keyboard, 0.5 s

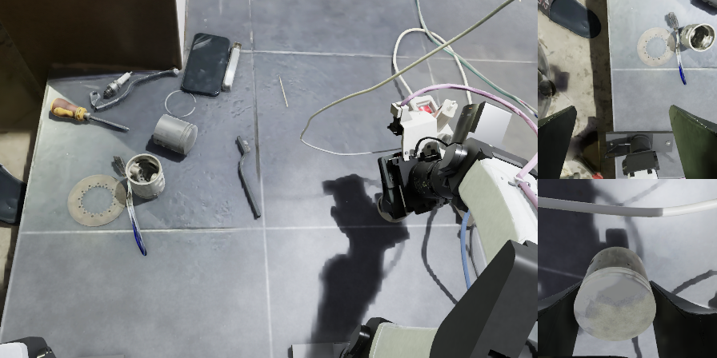R 309 655 282, -12 91 40, 95 -2 32, 57. L -294 409 258, -1 89 45, 100 -1 6, 87. Camera 711, 11 90 43, 99 -12 0

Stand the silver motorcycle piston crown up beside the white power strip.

R> d1 f13 x42
